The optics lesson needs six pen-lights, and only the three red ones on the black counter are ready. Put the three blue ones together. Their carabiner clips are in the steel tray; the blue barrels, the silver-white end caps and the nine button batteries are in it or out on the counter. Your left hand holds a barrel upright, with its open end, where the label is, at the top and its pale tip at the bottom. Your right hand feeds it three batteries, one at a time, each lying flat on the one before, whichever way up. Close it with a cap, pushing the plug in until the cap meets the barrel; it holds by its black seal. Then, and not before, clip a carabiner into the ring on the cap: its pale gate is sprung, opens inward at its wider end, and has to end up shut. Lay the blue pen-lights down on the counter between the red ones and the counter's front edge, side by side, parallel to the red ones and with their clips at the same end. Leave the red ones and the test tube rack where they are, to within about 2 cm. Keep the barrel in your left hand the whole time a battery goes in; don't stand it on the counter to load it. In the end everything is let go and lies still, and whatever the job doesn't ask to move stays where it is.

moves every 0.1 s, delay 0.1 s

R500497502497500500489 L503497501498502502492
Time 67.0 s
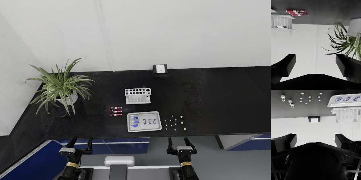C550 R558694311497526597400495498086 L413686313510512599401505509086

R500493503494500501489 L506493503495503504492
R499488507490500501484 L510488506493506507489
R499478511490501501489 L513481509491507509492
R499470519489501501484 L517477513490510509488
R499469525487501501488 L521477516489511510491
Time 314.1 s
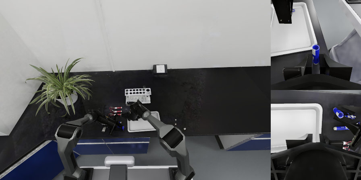C550 R485706349479597513402480493014 L468720337574565484484495401012

R540508519503513496500
R542508518503513496500
R543509516503513497500
R543509515503513496500
R543509514503513496500
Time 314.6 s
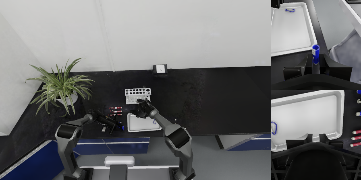C550 R503708357486597520402484511014 L468720337574565485484495401012

R544509512502513496500
R545510511502512496500
R545510509502512496505
R546511507503512496505
R545510506503512496500
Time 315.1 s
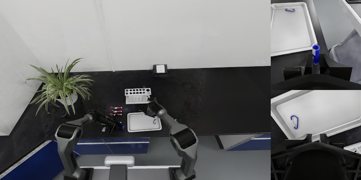C550 R520710361493597525405486528017 L468720337574565485484495401012

R546511504502512496500
R546511502502512495500
R546512501502512495500
R545512499502512495500
R546512497501512496500
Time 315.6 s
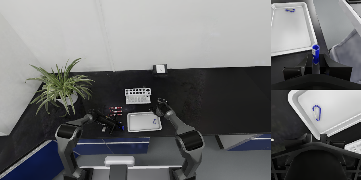C550 R538713361502596529411488544018 L468720337574565485484495401012

R545513495501511496500
R545514492501511496500
R544514490501511496500
R542514490501511496500
R537514490500509496500
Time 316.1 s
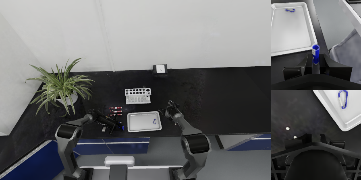C550 R556715358509595530420489559018 L468720337574565485484495401012

R531514490499507496500
R525513491499506497500
R521512492499504497500
R515510494499503497500
R512512495498502497500
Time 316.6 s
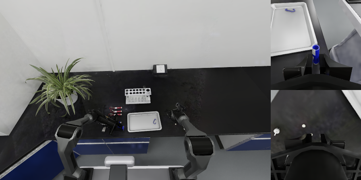C550 R566718354514594530426490567018 L468720337574565485484495401012

R510513496497501498500
R510514496497501498500
R509515495496501498500
R508516495496501498500
R509517495495501498500
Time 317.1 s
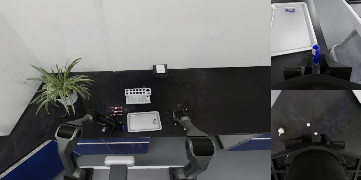C550 R569719353516594530429490570018 L468720337574565485484495401012

R507517495496500498500
R505516496496499498500
R503514497496499498500
R503513497496499498500
R503513497496499498500
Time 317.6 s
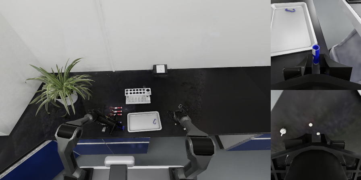C550 R571720353517594529430490571018 L468720337574565485484495401012

R503513497496499498500
R502511497497499499500
R501506498
R501503499
hold
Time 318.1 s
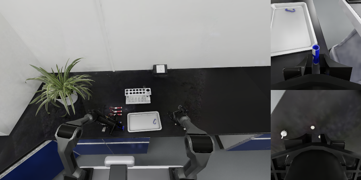C550 R571723352517595527429493570018 L468720337574565485484495401012

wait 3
R500506498498500500500
R499512497496500500500
R499516496495500500500
R499517495494500500500
R499514496495500500500
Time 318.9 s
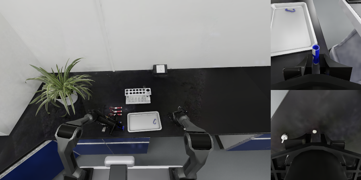C550 R572727351518596522429497571018 L468720337574565485484495401012

R499512496496500500500
R499507497
R499507497
R499507497497500500488
R499507497497500500488
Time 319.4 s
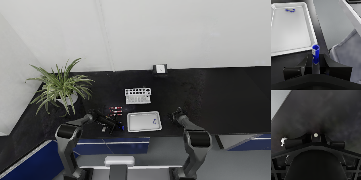C550 R572729350518596520429499570015 L468720337574565485484495401012

R498507497497501501495
R497507497
R497506497
R498506497
R498506497
R497506496
R495492500502500501500
R493477503507499501500
R481472508507496502500
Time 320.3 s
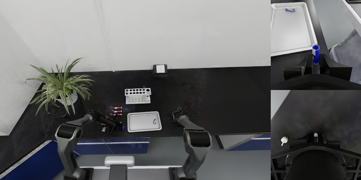C550 R572729350518596520429499570007 L468720337574565485484495401012

R470469514507492502500
R469475514504491502500
R466477514503490502500
R462478514502490502500
R458477515502489503500
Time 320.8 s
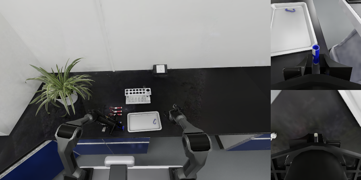C550 R562722354514595526422494562007 L468720337574565485484495401012

R455479513501488503500
R454482511500487503500
R453485509500487503500
R467488506500491503500
R466487504500491503500
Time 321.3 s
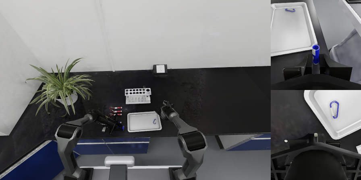C550 R545717359506596528413492549007 L468720337574565485484495401012

R462486503499490503500
R455485503499488503500
R466487502500491503500
R465487499500491503500
R461486497499490504500
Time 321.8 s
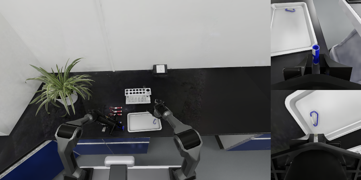C550 R532715360501597526408491537007 L468720337574565485484495401012

R454485497499488504500
R465486497500491504500
R465486495500491504500
R462485493499490504500
R455484492499488504500
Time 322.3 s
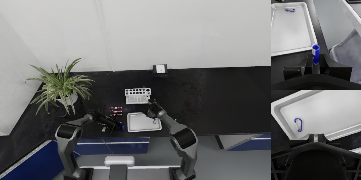C550 R519713359495597523404489525007 L468720337574565485484495401012

R464485493500491504500
R465485491499490504500
R462485489499489505500
R455483486499487505500
R465484488499491505500
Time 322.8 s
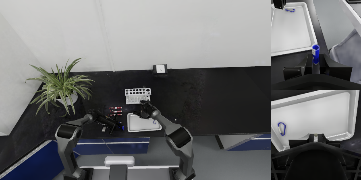C550 R505712356490598519401487512007 L468720337574565485484495401012

R465484486499491504500
R463483484499490505500
R457483481498487505500
R453482477498486506500
R455482476498486506500
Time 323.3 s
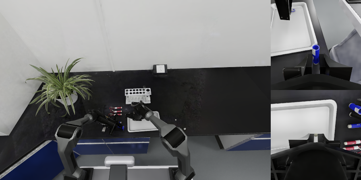C550 R492711351485598515401485498007 L468720337574565485484495401012

R461482477498488505500
R466483479498489505500
R471484481498491505500
R475484484498492505500
R478484485499494505500
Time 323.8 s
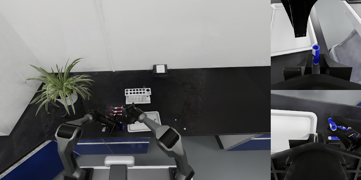C550 R479710344481598508403482484007 L468720337574565485484495401012

R483484488499495504500
R484485490500496504500
R485486491499496504500
R485487491499496504500
R485487490499496504500
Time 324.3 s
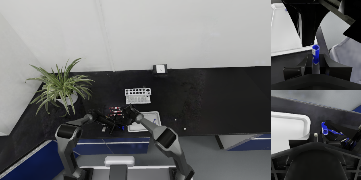C550 R475711342480598506404482479007 L468720337574565485484495401012

R485487490499497504500
R486486491500497504500
R489486492500498504500
R491485492499498504500
R491485492499498504500
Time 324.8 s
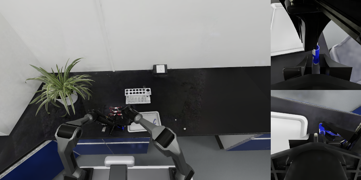C550 R473712341480598505404482478007 L468720337574565485484495401012

R491485492500498504500
R491486492500498504500
R493487494500499504500
R493487495500499504500
R495489496500499503500
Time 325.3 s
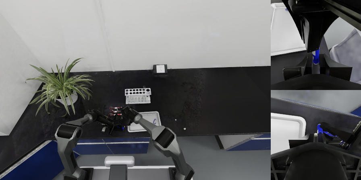C550 R471711340479598504405480477007 L468720337574565485484495401012

R500493500
R503497503
R503499503
R503500503
R503500503
R502500503
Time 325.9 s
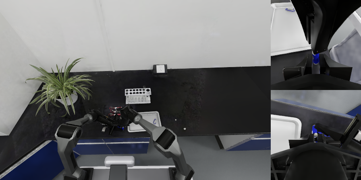C550 R470708338476597503406478475007 L468720337574565485484495401012

R502501502
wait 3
R501505501
R501508501499500498500
R501508500
R501511500
R501513500498501498500
R501513499498501498500
R501511500
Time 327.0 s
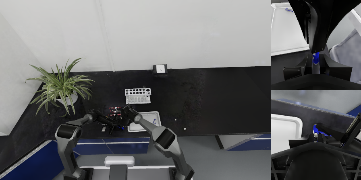C550 R470709339477597503405478476007 L468720337574565485484495401012

R501509500
R500509500
R500508500
R499507502
R497504503500501500500
R496501503
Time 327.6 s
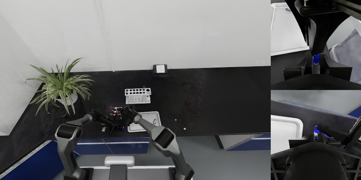C550 R470711339478598502405479476007 L468720337574565485485495401012

R498501502
R498501502
R498501501
R498501501
R499501501
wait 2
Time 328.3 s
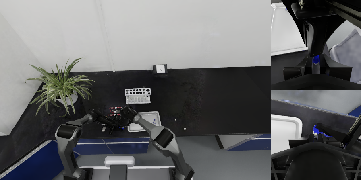C550 R470711339478597503405479477007 L468720337574565485485495401012

hold
hold
R499500500500500500508
R499500500500500500508
R500500500500500500505
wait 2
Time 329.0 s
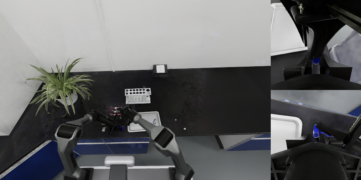C550 R470711340478597503405479477014 L468720337574565485484495401012

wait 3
R499493500501499501500
R499486500502499502500
R506484505503502502500
R513482510504504502500
R525486518504508501500
R534493524504511500500
R527498518503509499500
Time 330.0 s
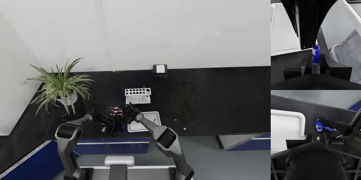C550 R474707343476597507404478481014 L468720337574565485484495401012

R527500519503509499500
R530500520503510499500
R534500521503511498500
R538501522503512498500
R540502522503512498500
